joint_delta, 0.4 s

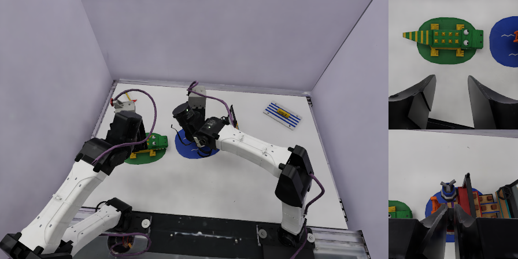R joints 57 113 101 -26 49 28, 370 67 236, 91 3 -41, 4 -100 2, 7. L joints -23 51 58 -52 -25 -26, 235 271 239, 74 15 -65, 22 -97 4, 50. Camera -135 50 882, 56 2 -83, 7 -100 3

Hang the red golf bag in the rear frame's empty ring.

R500498511489505504493 L500500500500500500501
